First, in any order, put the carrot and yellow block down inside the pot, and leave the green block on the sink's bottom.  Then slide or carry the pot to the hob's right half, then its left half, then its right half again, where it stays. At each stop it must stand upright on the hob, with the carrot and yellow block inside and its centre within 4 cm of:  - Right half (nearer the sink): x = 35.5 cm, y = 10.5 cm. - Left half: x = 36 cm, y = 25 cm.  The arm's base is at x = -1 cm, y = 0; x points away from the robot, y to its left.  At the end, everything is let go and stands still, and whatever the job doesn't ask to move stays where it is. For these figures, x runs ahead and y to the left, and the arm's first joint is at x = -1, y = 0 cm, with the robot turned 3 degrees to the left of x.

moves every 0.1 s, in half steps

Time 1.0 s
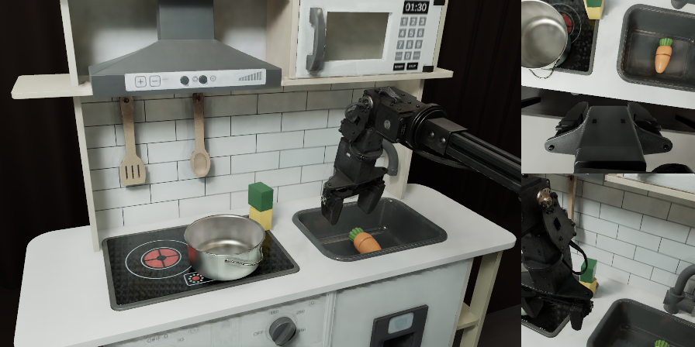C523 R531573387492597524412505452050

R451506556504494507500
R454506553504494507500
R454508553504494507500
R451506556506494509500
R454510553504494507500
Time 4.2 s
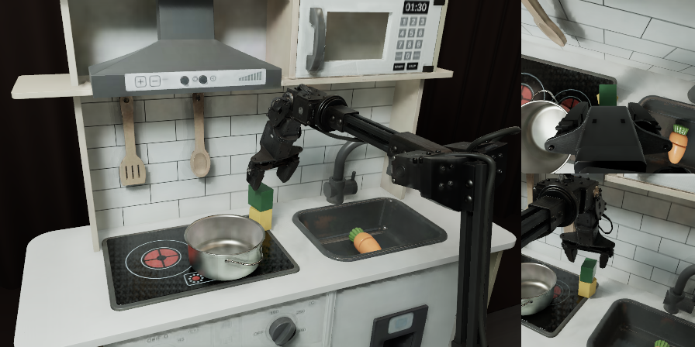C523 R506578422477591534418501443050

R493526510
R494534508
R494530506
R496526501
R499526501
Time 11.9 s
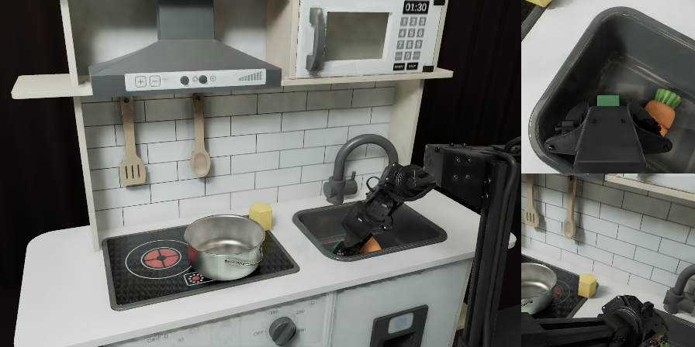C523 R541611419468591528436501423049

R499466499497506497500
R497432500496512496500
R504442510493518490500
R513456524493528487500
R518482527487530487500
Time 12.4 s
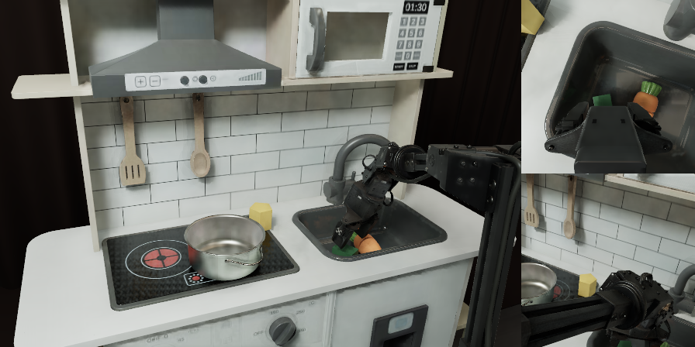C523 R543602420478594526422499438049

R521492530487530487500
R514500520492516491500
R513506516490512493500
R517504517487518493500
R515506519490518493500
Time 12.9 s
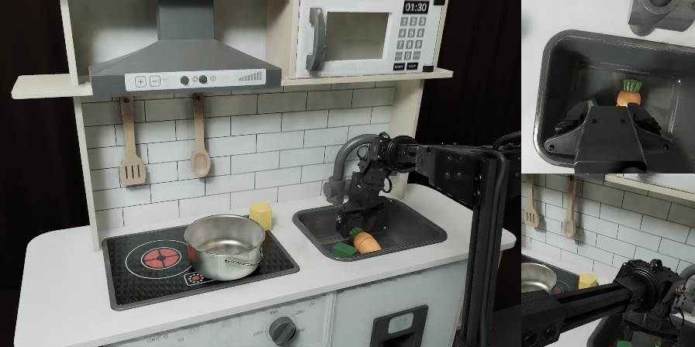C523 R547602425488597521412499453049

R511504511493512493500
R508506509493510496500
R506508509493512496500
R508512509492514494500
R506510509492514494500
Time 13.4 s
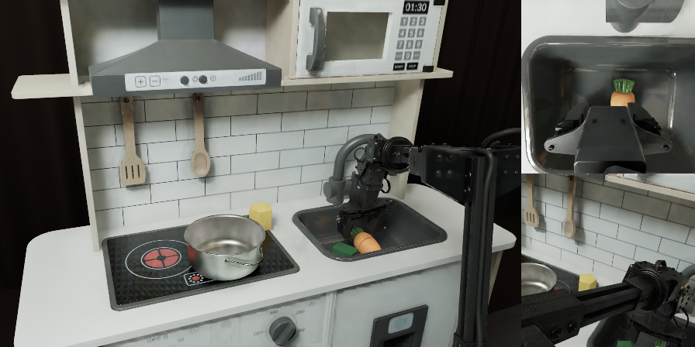C523 R548604427492598516406498465049

R506510509493512496500
R503506506496504496500
hold
hold
hold
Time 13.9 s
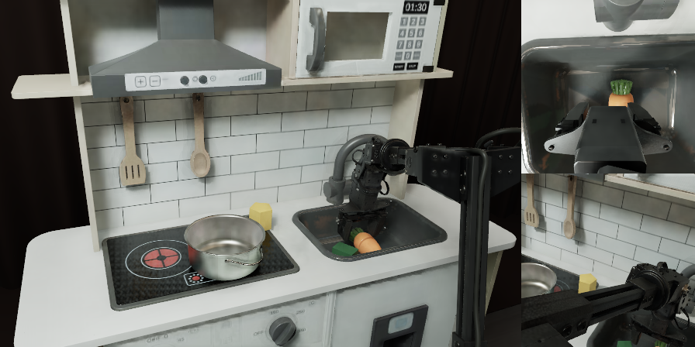C523 R549606428494599514405499468049

R501496501
hold
hold
hold
R517510503
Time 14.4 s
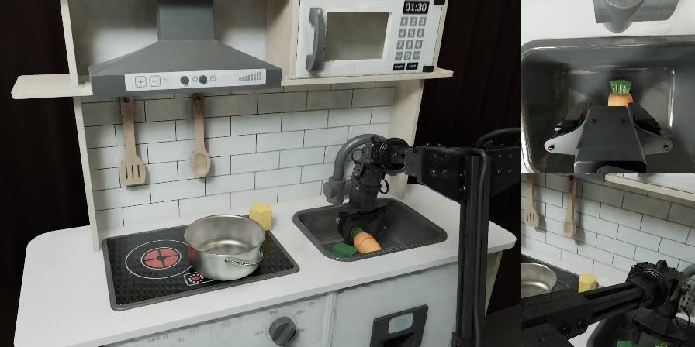C523 R549606428495599513405499468049

R527520504
R532522505
R520524506
R507524504
R500522503
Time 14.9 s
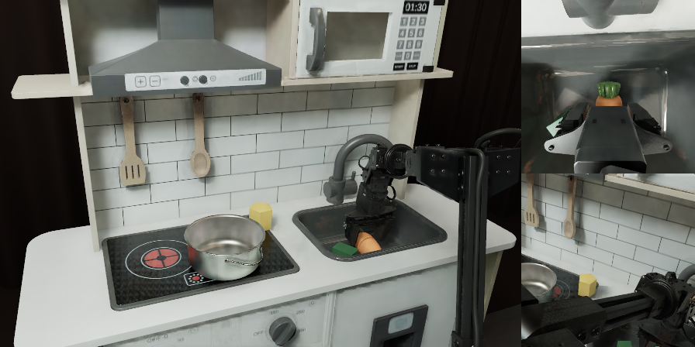C523 R553609430495599514405500469049

R501520501
R501522499
R500520500
R500518500
R499516499
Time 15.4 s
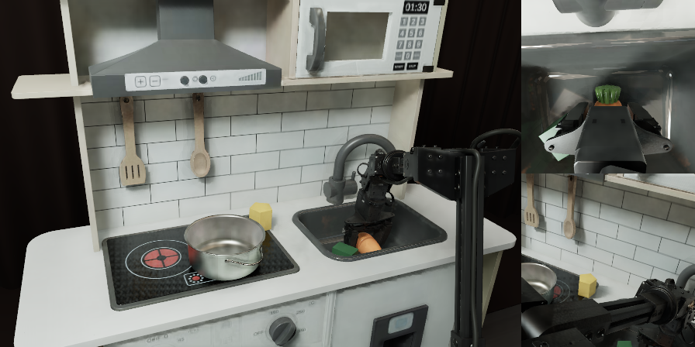C523 R553613430496599514405500470049

R501508499
R501506499
R500504497
R499504499
R501506499
hold
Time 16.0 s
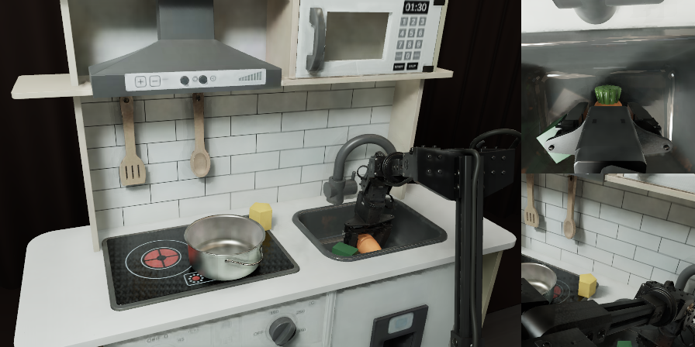C523 R553614430496599514405500469049

hold
hold
R499502499500502500460
R499500499500500500460
R500500500500500500465
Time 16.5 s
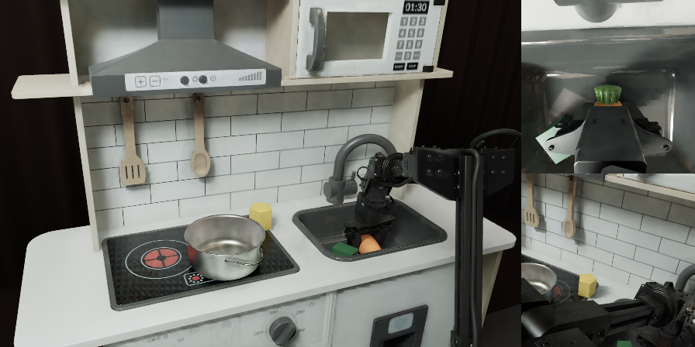C523 R553614430496599514405500469035

R500498500500500500466
R503452494500502500466
R509404489
R506428492
R504460504508500500490
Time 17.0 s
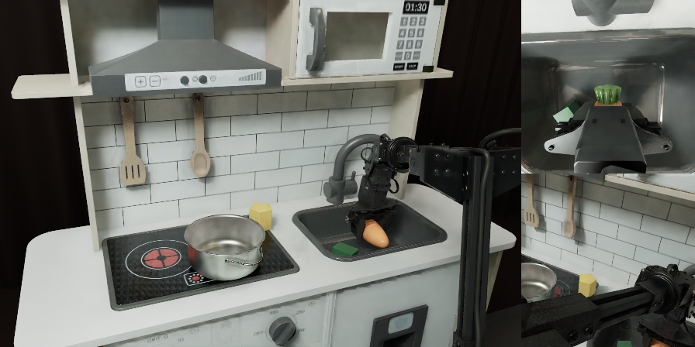C523 R553605428495599512405500469035

R501490501
R501496501
R501494501
R503494500
R501494501
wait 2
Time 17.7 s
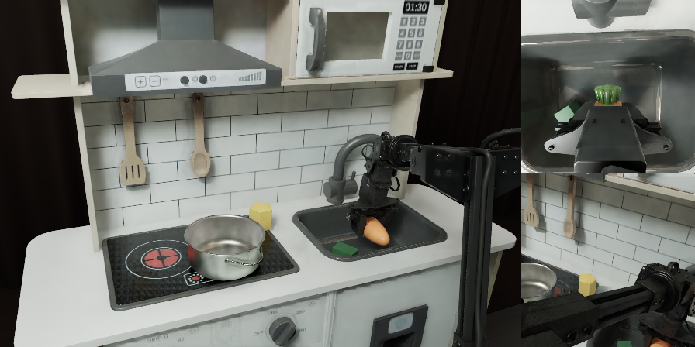C523 R553604428495599513405500469035

hold
hold
R476490487500512500490
R452478474501524499490
R444474471500522497490
R439470470500520497490
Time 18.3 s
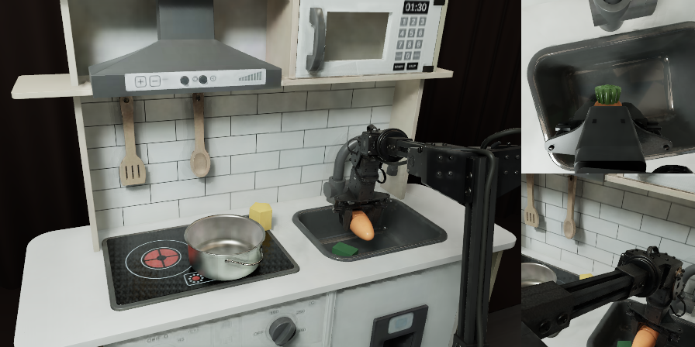C523 R546599425498599514401500485035

R439470467501524496490
R449476468501520496490
R448476467500518497490
R445474464499526496490
R448476470500520497490
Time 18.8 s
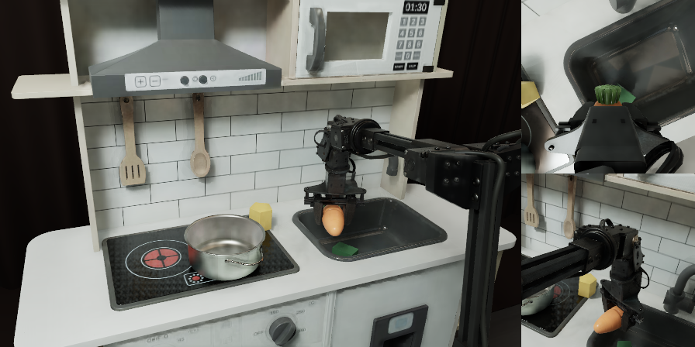C523 R532593417504599513400502509035

R447474471500518497490
R445472467500526497490
R446472474503518497490
R447472471503518497490
R444470468501526499490
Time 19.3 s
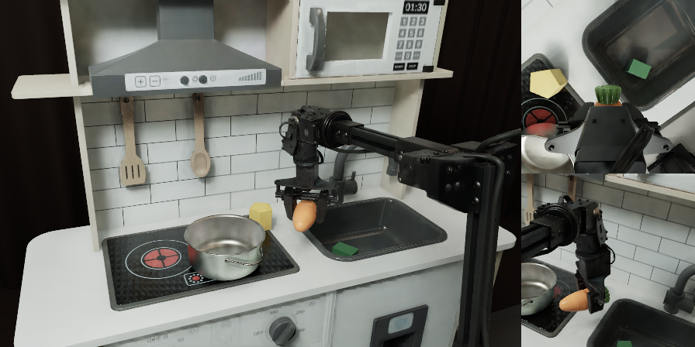C523 R520587409509599509405505532035

R448474473500520497490
R445478473500520497490
R439480467500524497490
R447486471500518497490
R445494470500520497490
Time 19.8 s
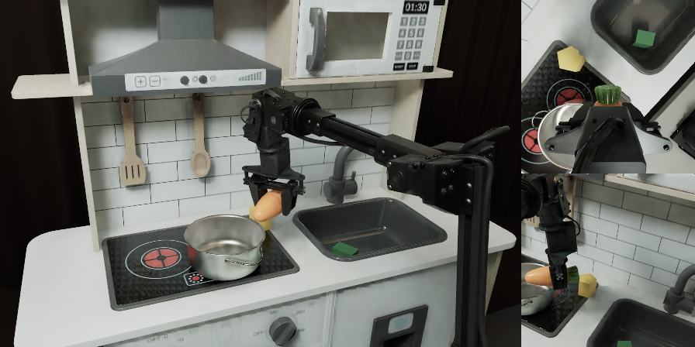C523 R507580402511599508414505552035

R439496467499528496490
R445498470499518496490
R452514474499516496490
R452524474500522497490
R461540477497522497490
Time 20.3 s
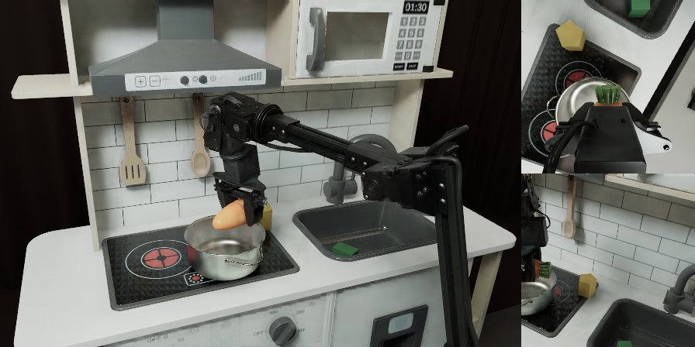C523 R495582396515599504428508569035

R472552483497520497490
R486536491499512499490
R493534493
R493540496
R496538496
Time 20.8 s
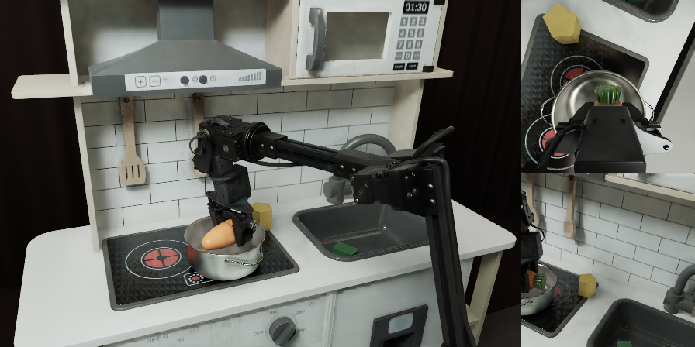C523 R493590396516599504433508574035

R496532496499504499490
R497528494
R496524496
R496522496
R496522496
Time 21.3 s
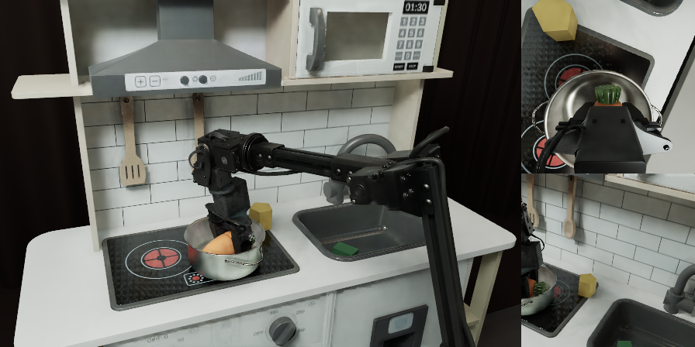C523 R493594396517599503434508575035

R497524494
R497522494
R496514496
R496508496
R496508496
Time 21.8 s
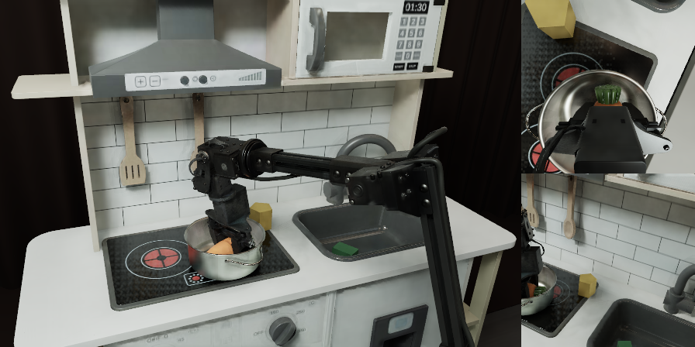C523 R493597395517598503434509575035

R496508496
R496506496
R496506496
R497506497
R499504499
hold
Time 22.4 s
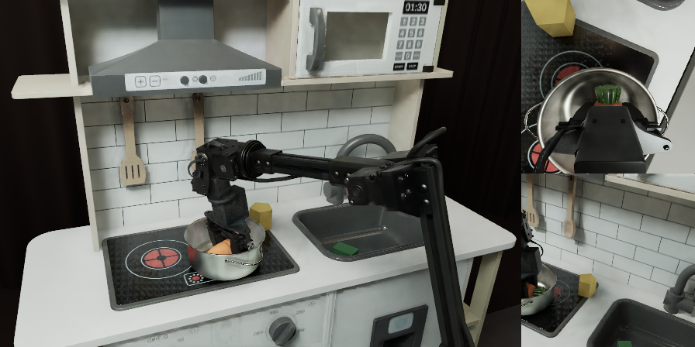C523 R492597395517599504434508575035

hold
R500502500499500501514
R501502499499500501510
R500502500500500500508
hold
R501468501501492499500
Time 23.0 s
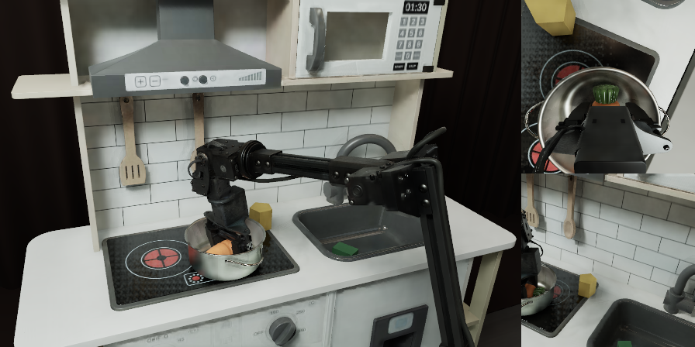C523 R492597395517599503434509575044

R503434503504482499500
R508430517507470499500
R511440531511462500500
R517452540513464499500
R519460545511464500500
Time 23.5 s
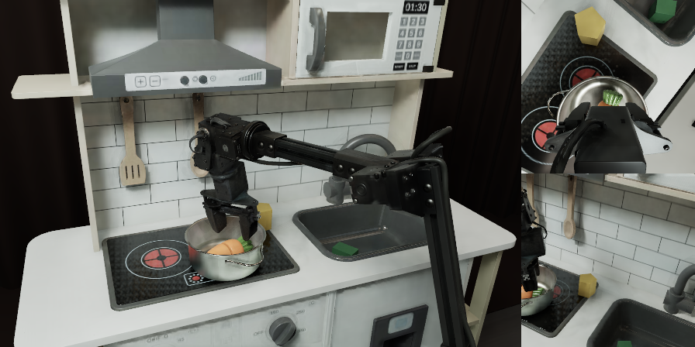C523 R494588399516598510415509552044

R524470553511464500500
R525474557513466502500
R522478557514466503500
R524480558514466503500
R524482558514464503500
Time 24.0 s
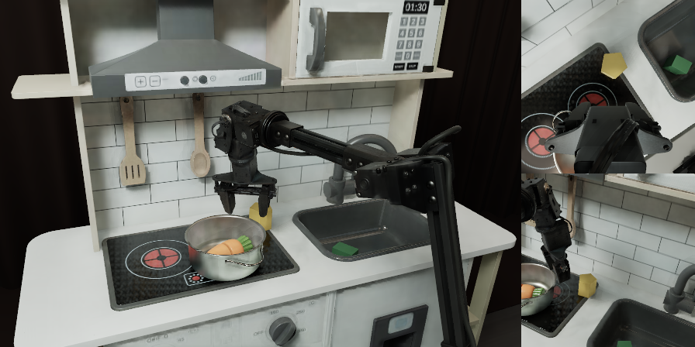C523 R498585412509597522402505520044

R524486555514466503500
R518488536510482501500
R515494530507484501500
R511500531506476503500
R514502531506480503500
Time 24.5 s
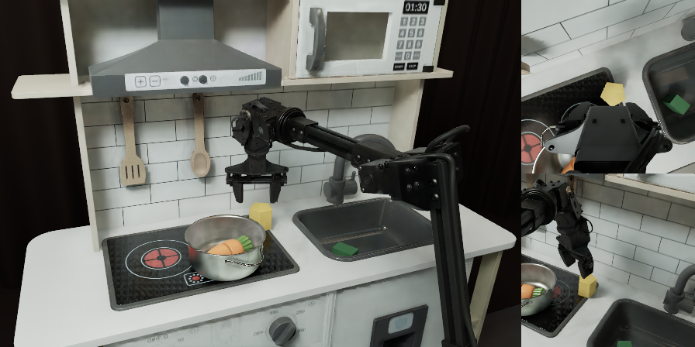C523 R502584421501595530400502498044

R511498523506488503500
R507500513504490501500
R504502510504488501500
R506508509504488501500
R506506509503488503500
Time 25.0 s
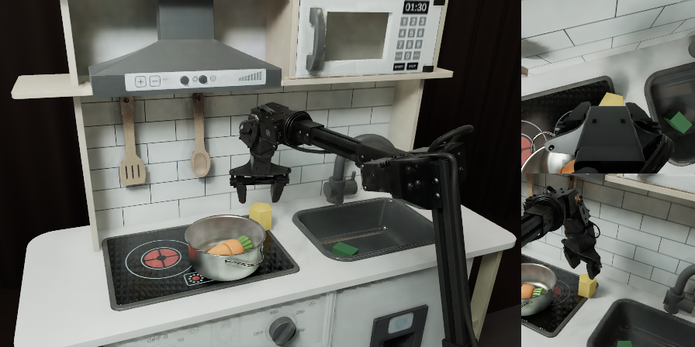C523 R503586424496594533401500488044

R507506507503490503500
R508506509504490501500
R506502506503492500500
R504496504
R503494503
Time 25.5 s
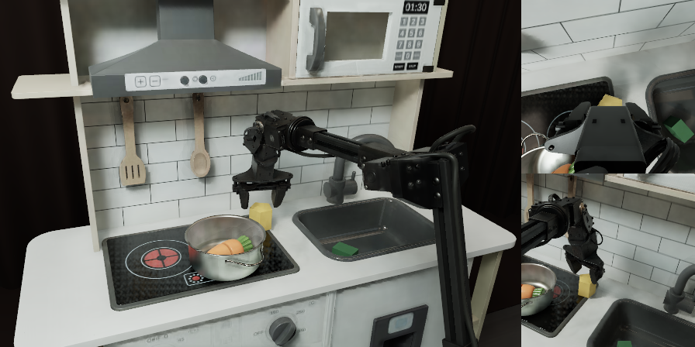C523 R503589424494594533401500483044

R503492503
R503492503
R503494503
R501496501
R501496501
hold
R501496501
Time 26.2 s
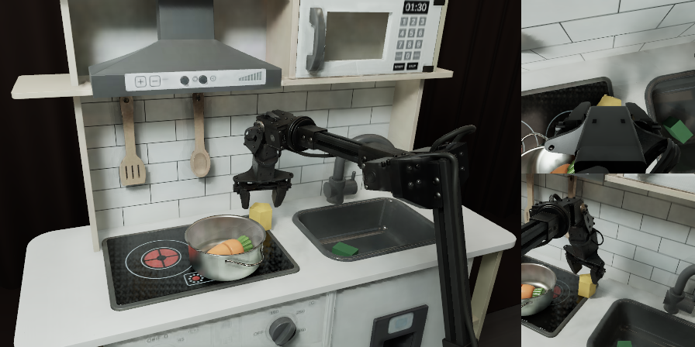C523 R504589425494594533402500482044

hold
R500512500500502500506
R496526499500500500506
R497530497
R497524497
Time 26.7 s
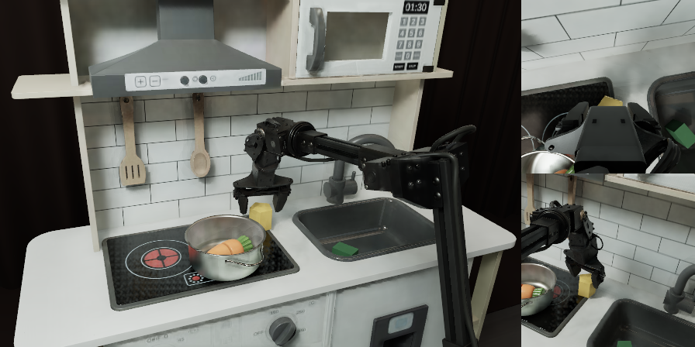C523 R503592425493594534402500481049

R497520497
R497518497
R497518497
R497518497
R497518497
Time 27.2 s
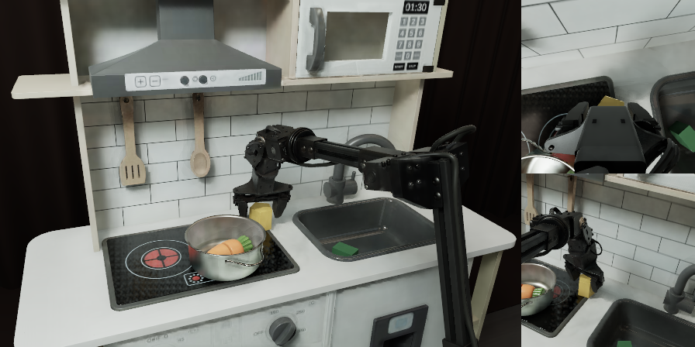C523 R503595425493593535402499481049

R497512497
R497508497
R499506499
R499506499
R499506499
R499506499
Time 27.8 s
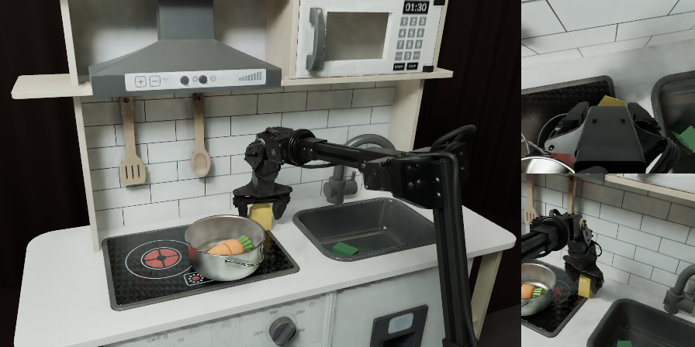C523 R503595425492593535402499482049

R499506499
R499504499
hold
hold
hold
R500500500500500500460
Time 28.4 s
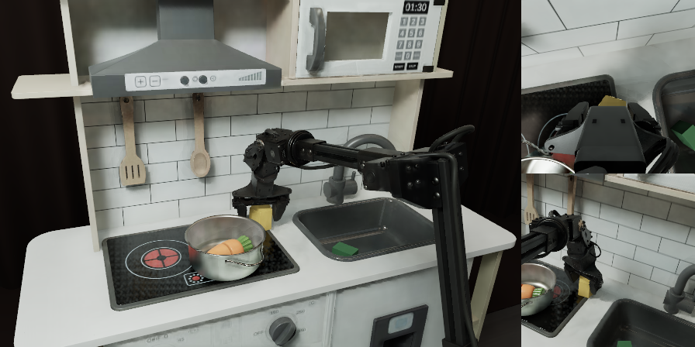C523 R503596425493594535402499482043

R500500500500500500460
R500502500500500500463
R500500500500500500463
R500450500500500500463
R500402500
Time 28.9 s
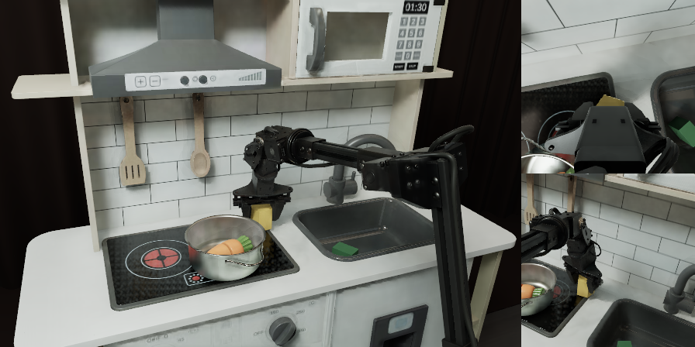C523 R504593424495595532401500483037

R500422503
R497468503
R500492500
R500492500
R501490499
R500490500
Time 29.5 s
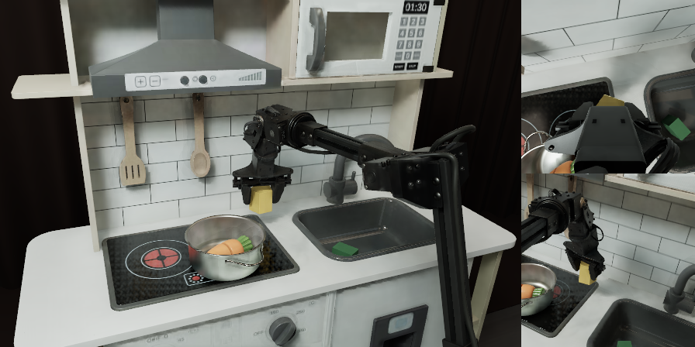C523 R503587425495594533401500483037

R500494500
hold
hold
hold
R496490496501498501490
R493482490503496500490
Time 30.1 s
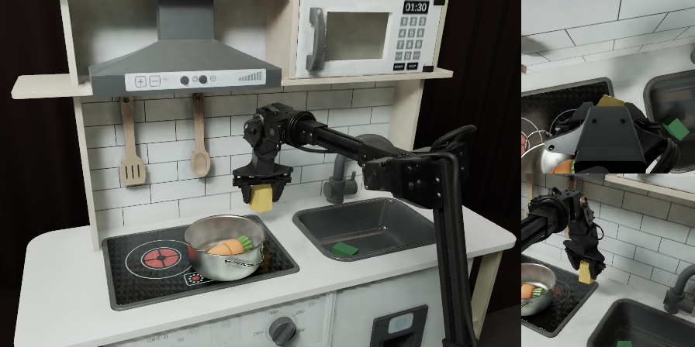C523 R503586424495594533402501482037

R478472472504488501490
R462464453506482503490
R466472457504486501490
R465480453500484500490
R462488447499482499490
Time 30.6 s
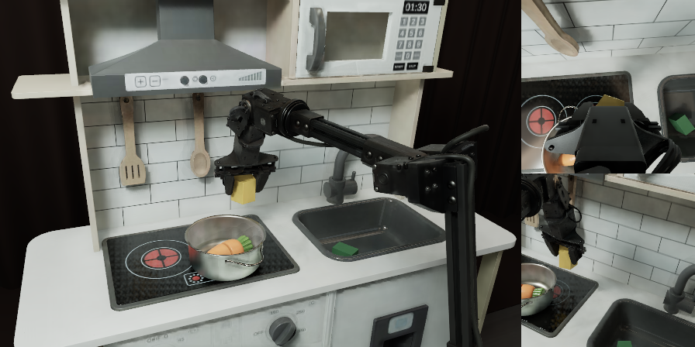C523 R495578415488593536405499470037

R459488445499482499490
R464506449497484497490
R466520454497486497490
R475540466499486499490
R482552476500484500490
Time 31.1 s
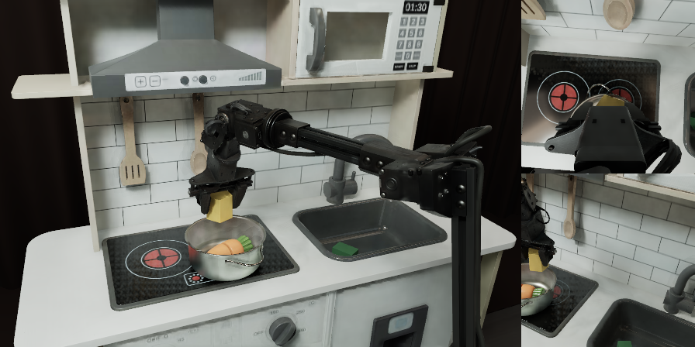C523 R487582405485594532410500457037

R494536486500492500490
R497532494500496500490
R499534499499496501490
R500536497
R501534499
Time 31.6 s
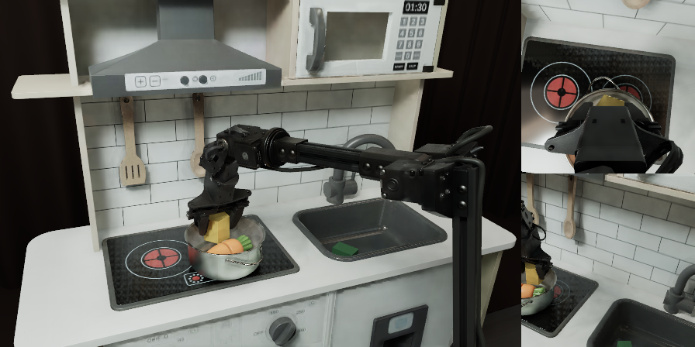C523 R486589403483593531412500453037

R500528500
R500522500499500499490
R500522500
R503524500
R503524500499498499490
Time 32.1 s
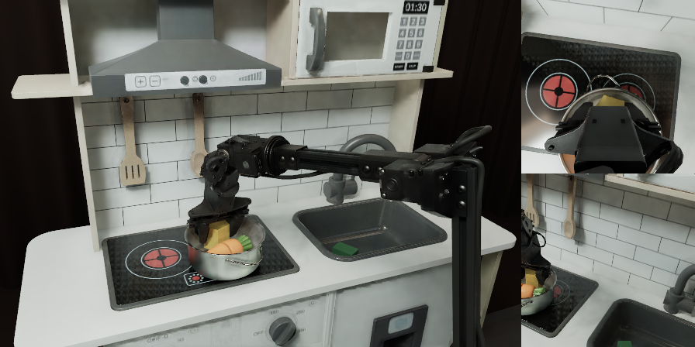C523 R486593403483593531412500452037

R501522501
R501516501
R500510500
R500510500
R501510501
R501510499
R501510501
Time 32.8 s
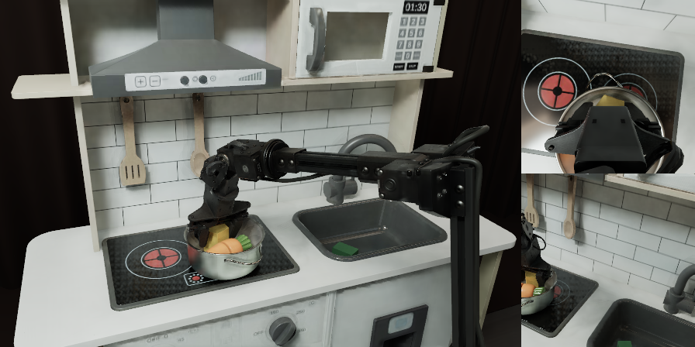C523 R486594403482593531413500451037

R501508499
R501506499
R501504501
hold
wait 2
R500498500501500501514
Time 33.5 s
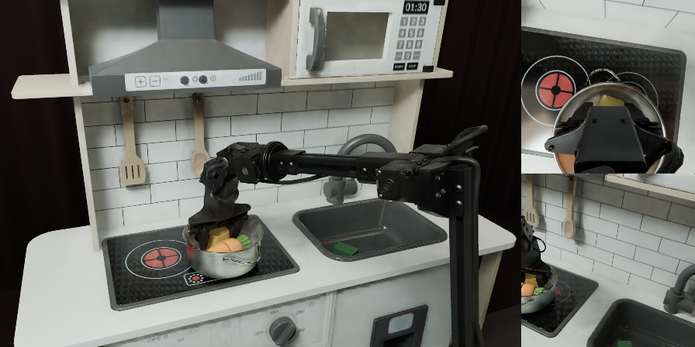C523 R486595403483594531413500451038

R500500500500500500506
hold
hold
R503464500494502500500
R506428500492506500500
